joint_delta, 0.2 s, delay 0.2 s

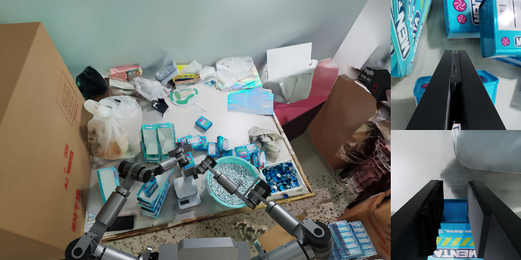R joints 164 -106 -106 -27 13 65 -155, 527 31 42, 42 16 -89, -36 93 0, 21. L joints -12 96 60 -44 -131 30 -83, 636 79 88, 49 -6 -87, 26 -94 21, 0. Camera -106 41 1398, 57 -3 -82, -3 -100 1

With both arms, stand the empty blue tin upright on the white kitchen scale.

R506508478474528537509498 L476488466488486545522500
